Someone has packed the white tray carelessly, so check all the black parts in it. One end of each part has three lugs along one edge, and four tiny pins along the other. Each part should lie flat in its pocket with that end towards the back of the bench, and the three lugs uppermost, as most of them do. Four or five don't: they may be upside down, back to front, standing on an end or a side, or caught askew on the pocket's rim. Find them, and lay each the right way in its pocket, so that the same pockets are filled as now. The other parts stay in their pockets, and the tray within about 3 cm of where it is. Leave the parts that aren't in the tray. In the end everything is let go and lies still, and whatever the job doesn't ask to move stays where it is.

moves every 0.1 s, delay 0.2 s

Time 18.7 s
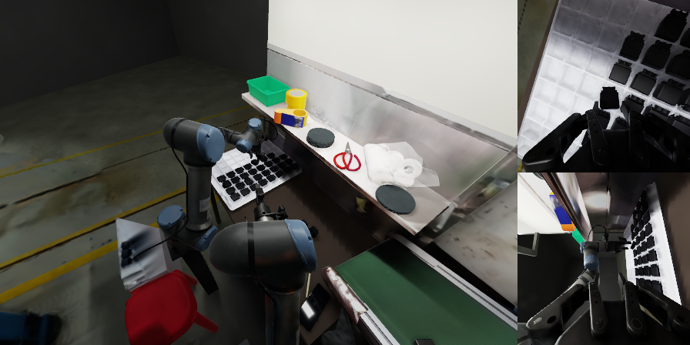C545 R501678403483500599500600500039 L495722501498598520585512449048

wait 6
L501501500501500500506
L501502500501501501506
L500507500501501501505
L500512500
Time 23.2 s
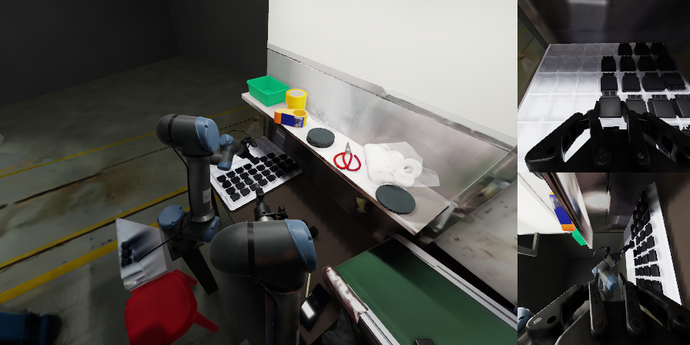C545 R501678403483500599500600500039 L496726503552578536558500418044

L500508500
L500504499500500500514
L500502499500500500507
L500501499500500500507
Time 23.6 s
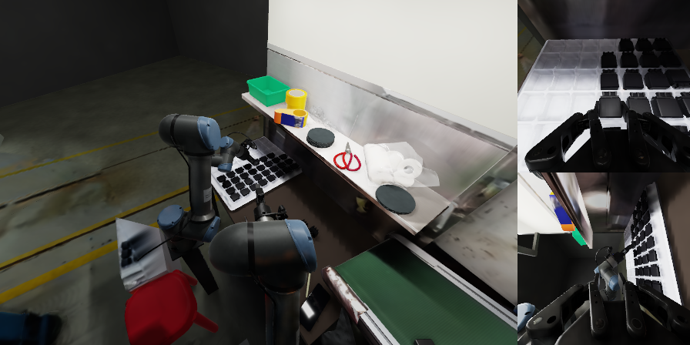C545 R501678403483500599500600500039 L496729503552578536558500418044

hold
hold
hold
hold
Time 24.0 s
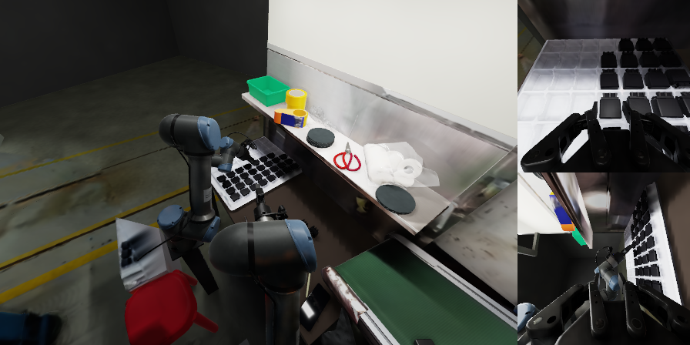C545 R501678403483500599500600500039 L496729502552578536558500418051

L500497500
L500492500
L500482500
L501474500
L512478493499500503500
L522486487497500505500
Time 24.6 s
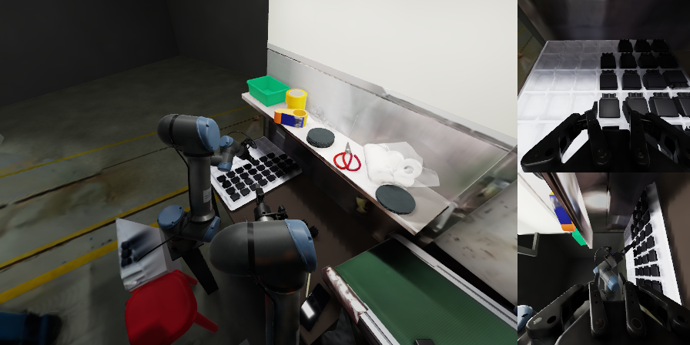C545 R501678403483500599500600500039 L496726502551578536558499418051

L541491475495500508500
L551491469494500510500
L561491462493500512500
L561491462492500512500
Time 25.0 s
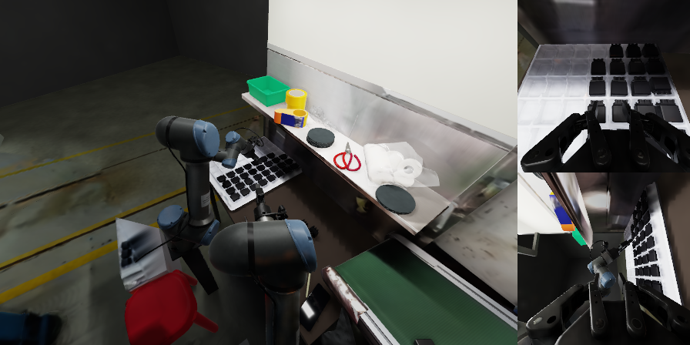C545 R501678403483500599500600500039 L505722496546583532558499418051

L559499464492500511500
L555508466493500511500
L539515476495500508500
L525515484497500505500
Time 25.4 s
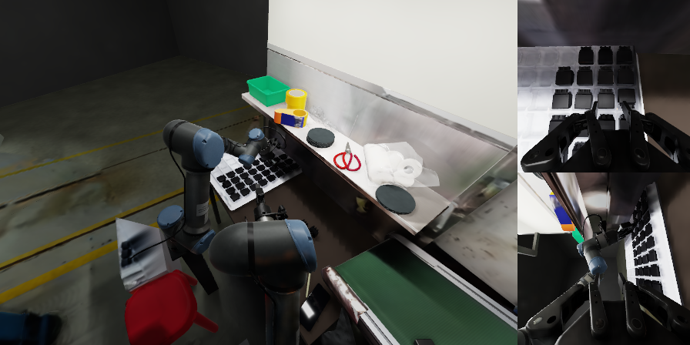C545 R501678403483500599500600500039 L527721482533592523558500418051

L509511495
L504505498
hold
hold
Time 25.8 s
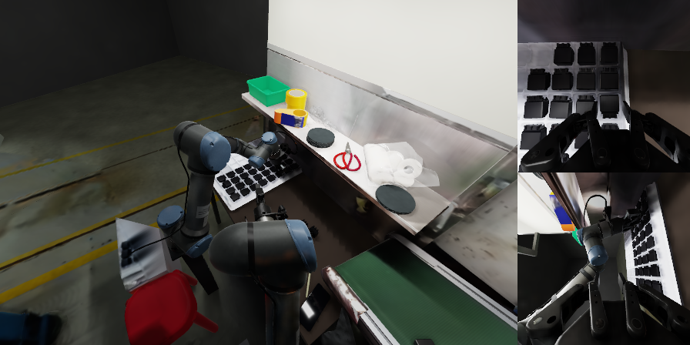C545 R501678403483500599500600500039 L536726477527594519558500418051

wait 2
L501501501
L501502501
L502506501
L502509501
L502509501
L501507500
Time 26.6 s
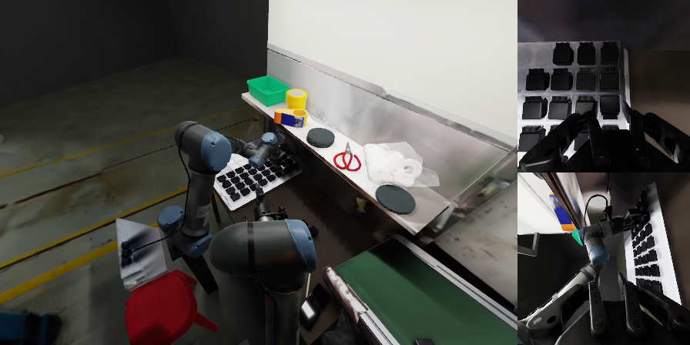C545 R501678403483500599500600500039 L536727477527594519558500418051

L501504500500500500460
L500502499500500500460
L500501499500500500460
L500500499500500500460
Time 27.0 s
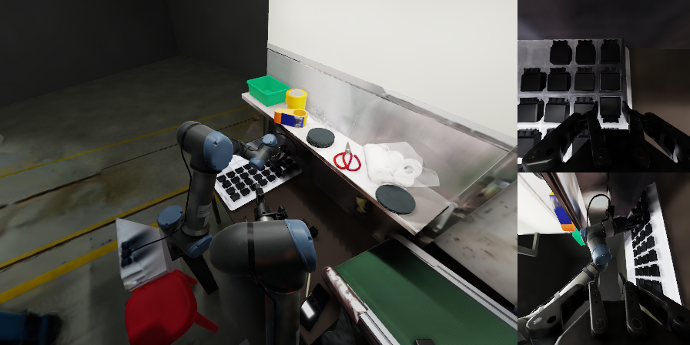C545 R501678403483500599500600500039 L536729478527594519558500418046

L500500499500500500460
L500500499499500500460
L500498499
L500497499
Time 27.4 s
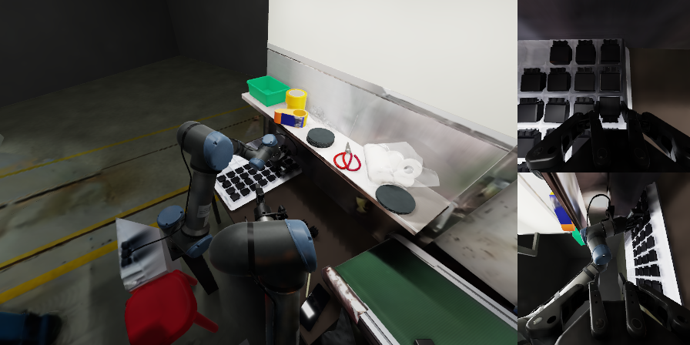C545 R501678403483500599500600500039 L537729478527594519558500418043

L500490500
L500483500
L501478501
L501478501
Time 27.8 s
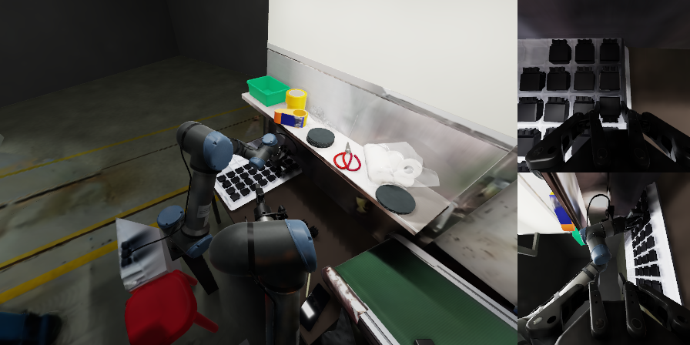C545 R501678403483500599500600500039 L536728477527595518558499418043

L501485501
L500490500
L500496500
L500496500
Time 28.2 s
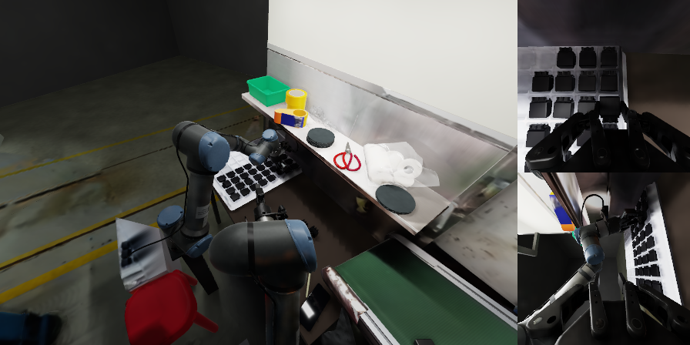C545 R501678403483500599500600500039 L536722477527594518558499418043

L500498500
L500498500
L500498500
L500498500
L500498500
hold
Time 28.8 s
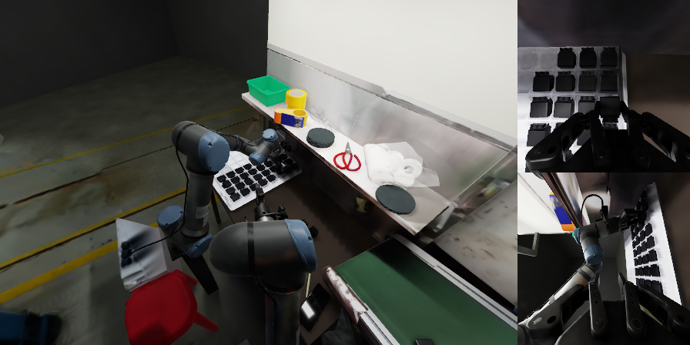C545 R501678403483500599500600500039 L536722477527594519558499418043

hold
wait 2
L499498497500502501490
L497496494501505502490
L488486481501518505490
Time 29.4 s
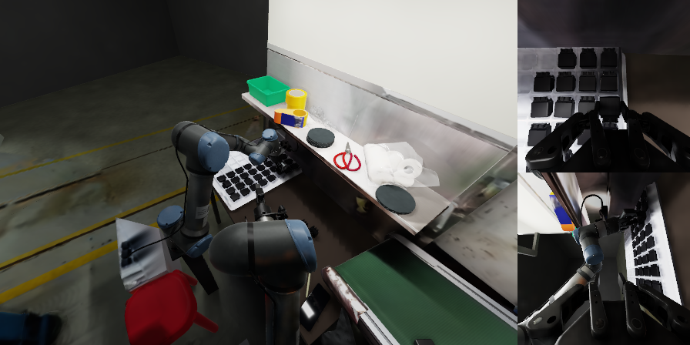C545 R501678403483500599500600500039 L536721477527594519558499418043

L480478469500529508490
L472467455499542509490
L468463450499547509490
L466460445499552507490
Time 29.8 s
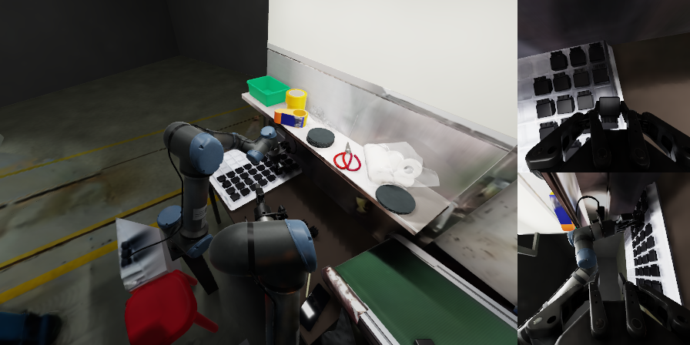C545 R501678403483500599500600500039 L532716470525596512536503407043

L466460445498552506490
L466461446497552504490
L466461447496551502490
L466460447495551499490
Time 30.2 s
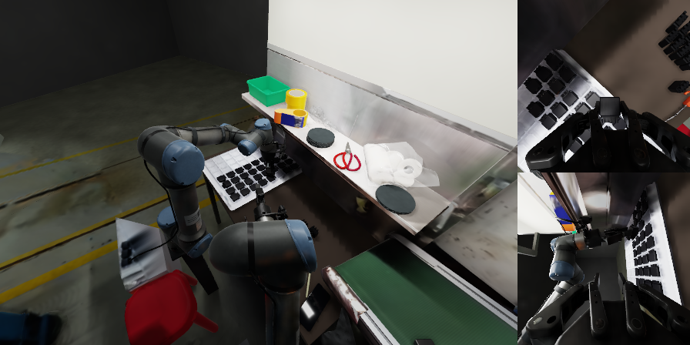C545 R501678403483500599500600500039 L520702450518598496473501404043

L466459447494551497490
L467460448493550495490
L468461450493548494490
L476470461494537494490
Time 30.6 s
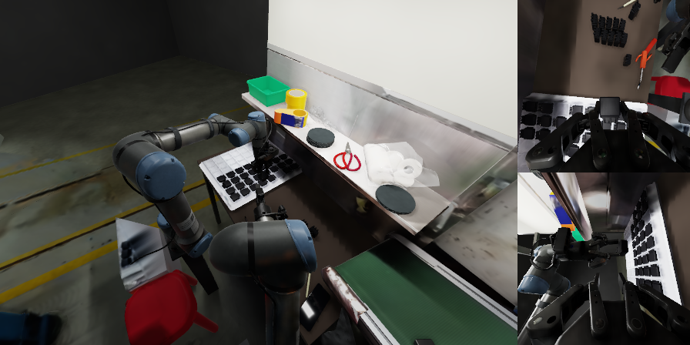C545 R501678403483500599500600500039 L507687430511597479420497440043

L482478472496527495490
L492490487498513498490
L496495495499506499490
hold
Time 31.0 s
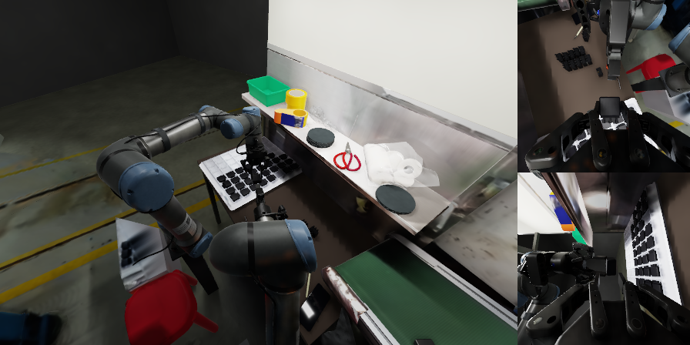C545 R501678403483500599500600500039 L499677417506595469402500480043

hold
hold
hold
R500501501501500499500
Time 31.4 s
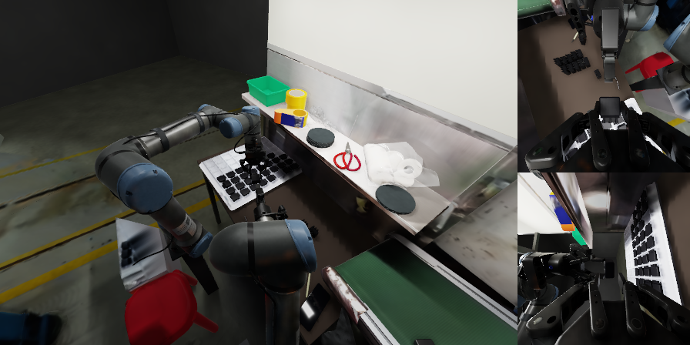C545 R501678403483500599500600500039 L498677416506595468401500483043

R500503503502500499500
R499503510
R497502516502499500500
R496501522
R495501525
R496501523
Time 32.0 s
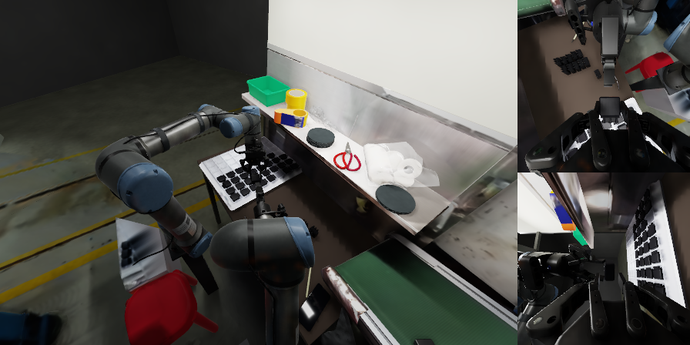C545 R500678407483497598500600503039 L498677416506595468401500483043

R496500519
R498501510
R499501505
R500502501499500500460
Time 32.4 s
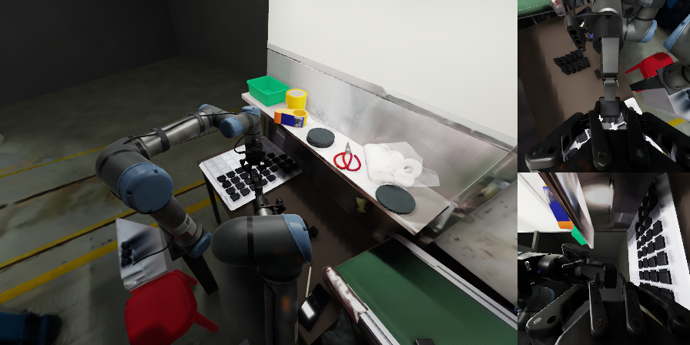C545 R499678415482497598500600503039 L498677416506595468401500483043

R499502501499500500460
R499501501499500500461
R500499500501500500475
R500499500501500500475
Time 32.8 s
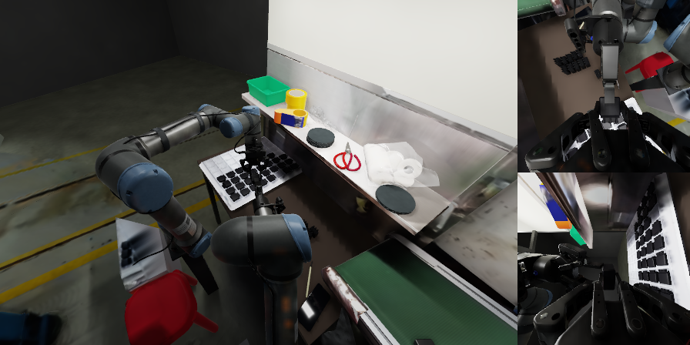C545 R499679416482498598500600502025 L498677416506595468401500483043

R500499500501500500475
hold
hold
R500499500 L500500499500500500515
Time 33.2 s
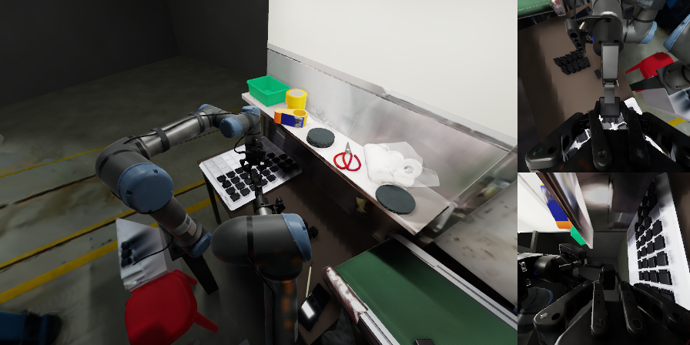C545 R499679415482497598500600503025 L498677416506595468401500483043

L500500499500500500515
L500500499500500500515
L500500499500500500509
L500501499505500501500
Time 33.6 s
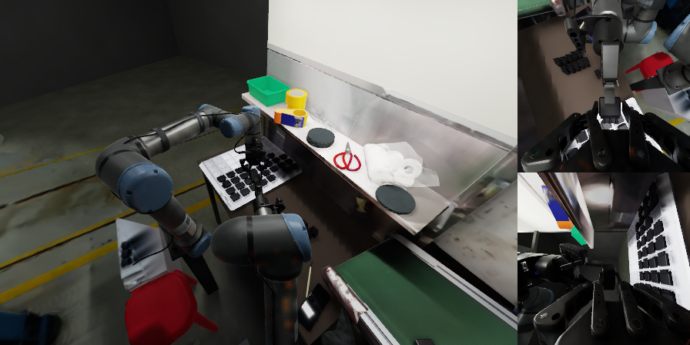C545 R499678415482497598500600503025 L498677416506595468401500483053

L500501499510500502500
L500502500519500503500
L500502500525500504500
L500502499530500505500
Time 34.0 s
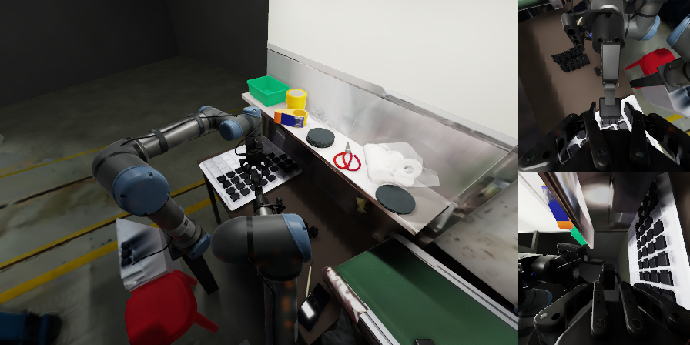C545 R499678416482497598500600503025 L498677416504597476401500483058

L500501499531499505500
L500501499527499504500
L500501499523500503500
L500500500514500502500
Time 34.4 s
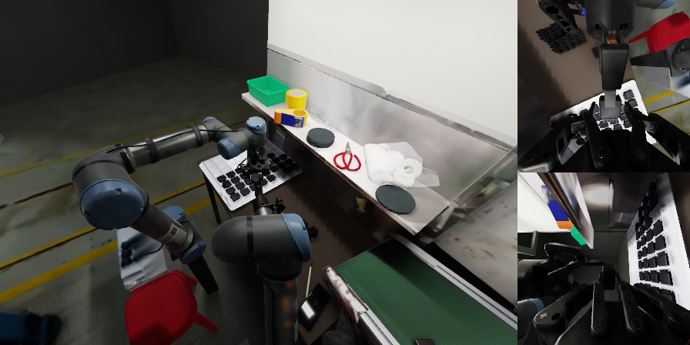C545 R499678415482497598500600503025 L498678416498599511402500483058

L500500500508500501500
hold
hold
hold
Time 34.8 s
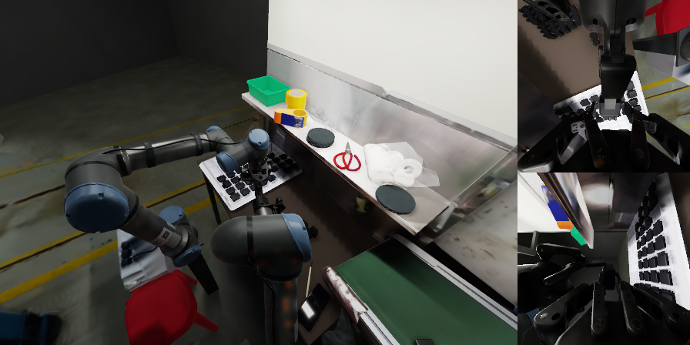C545 R499678415482497598500600503025 L498678416495596528402500482058

hold
L500499499
L500498499
L500498499500500500460
L500498500500500500460
L500499500500500500460
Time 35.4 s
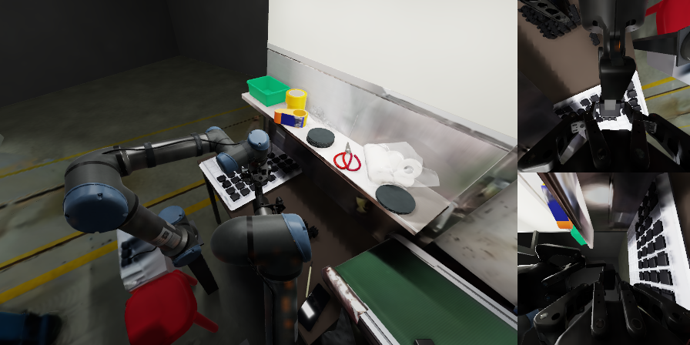C545 R499678415482497598500600503025 L498678415495596528402500482057

L500499500500500500460
L500499500500500500460
L500499500500500500460
hold
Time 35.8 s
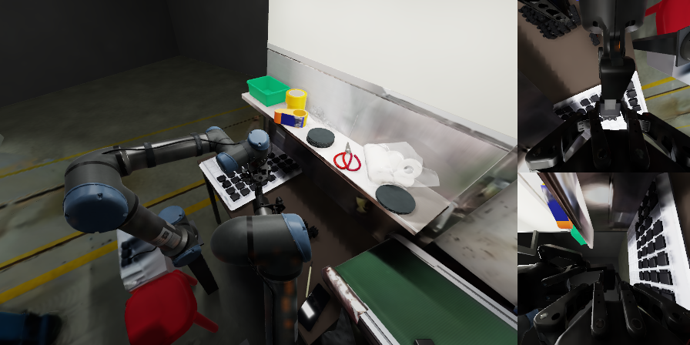C545 R498678415482497598500600503025 L498678415495596528402500482043

hold
R500500500499500500514
R500500500499500500514
R501501494499500500514
R502499487501500500509
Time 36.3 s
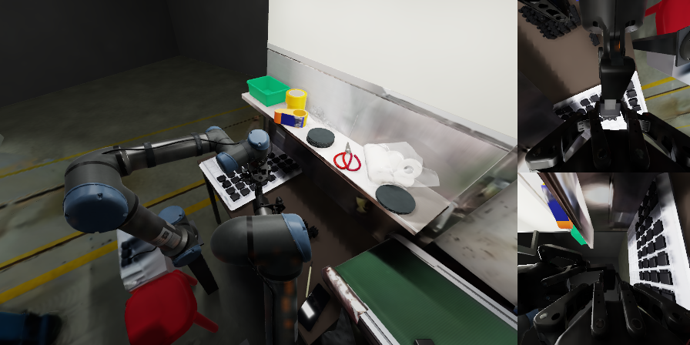C545 R498678415482498598500600503027 L498678415495596528402500482043

R504499475 L501502502
R506498467 L501503503500502500490
R505499471 L508511514499508501490
R503498480 L513520523498513501490
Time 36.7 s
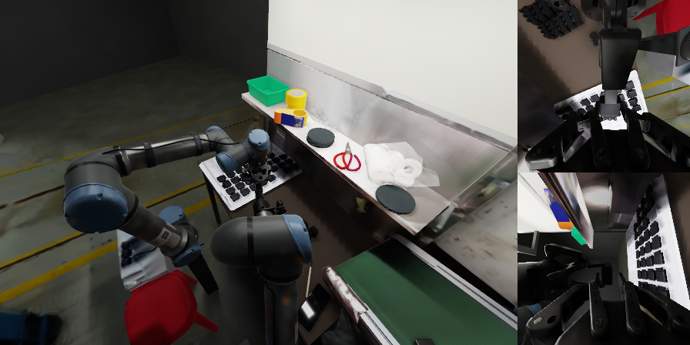C545 R499679410483498598501600503039 L499677416495596528402500483043

R501498492 L523532538497521502490
R501498496 L527539545496525501490
L531544552496529501490
L531544552497529501490
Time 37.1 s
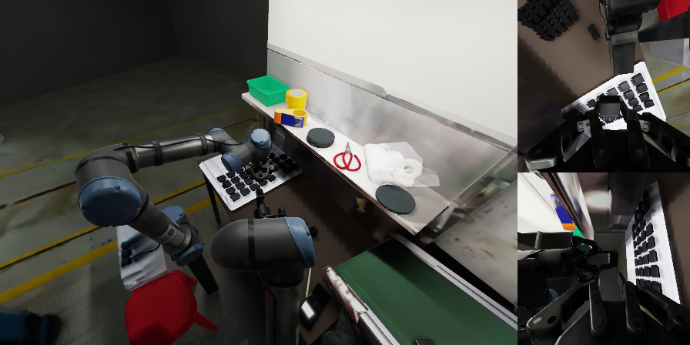C545 R501679403483498598501600503039 L504684425500596527400499501043

L531544553498530501490
L532544553499530500490
L531543553499530499490
L531544553499530499490
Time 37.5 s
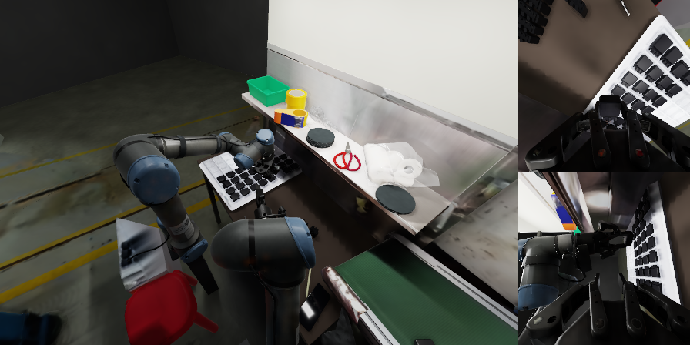C545 R501679403482497598501600503039 L515700444508597522407499537043

L531542552500529499490
L531542551501528499490
L524534541501522499490
L518527532501517499490
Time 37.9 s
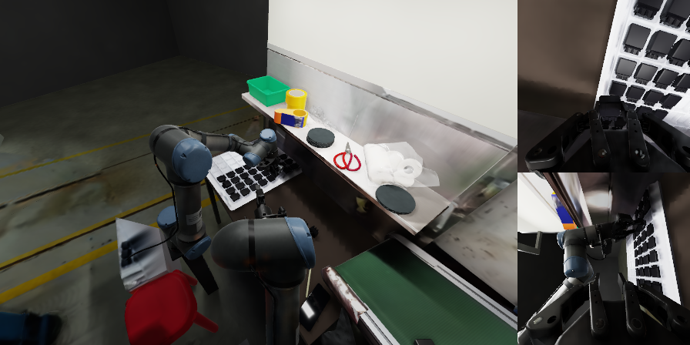C545 R501679403482497598501600503039 L527715463517597517427500569043

L509514516500509500490
L505508508500505500490
L500502501
L500503500
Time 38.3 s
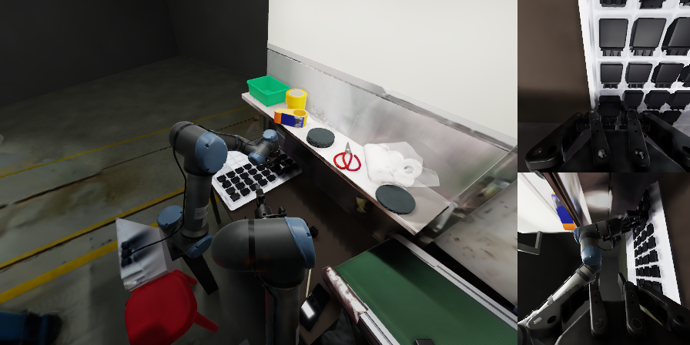C545 R501679403482497598501600503039 L533723474521597515442500581043

L500502500
L500502499
L500502499
hold
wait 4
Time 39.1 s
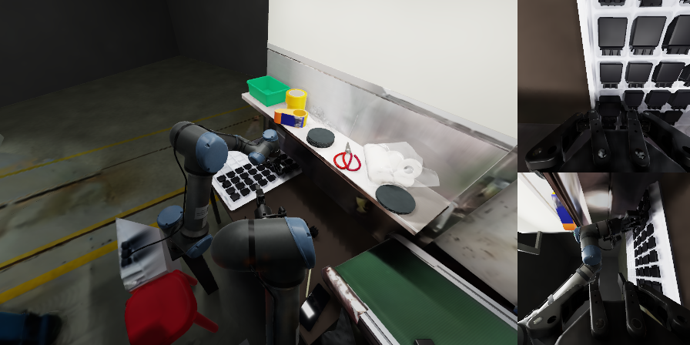C545 R501679403482497598501600503039 L533723474521597514443500582043

L499501500
L498502500
L498506500
L499510500
L499513500
L500513500
L500510500
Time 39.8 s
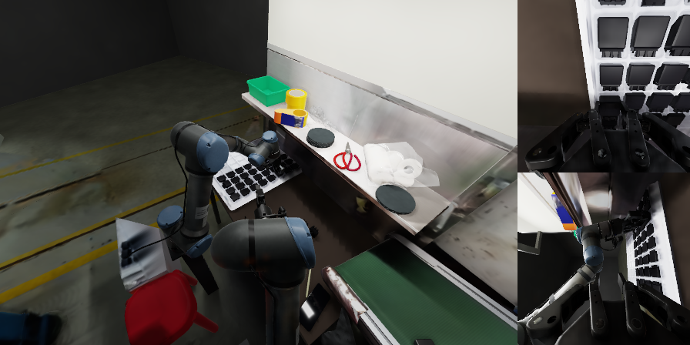C545 R501679403482497598501600503039 L533726474521597514443500582043

L500506501
L499503500500500500514
L499501500500500500506
L500500500500500500506
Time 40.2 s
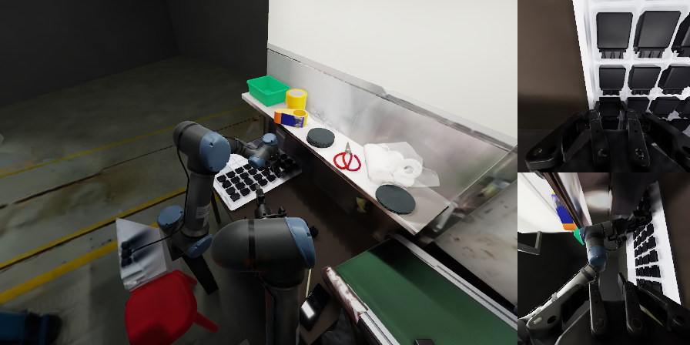C545 R501679403482497598501600503039 L533729474521597514443500582043

hold
hold
hold
hold
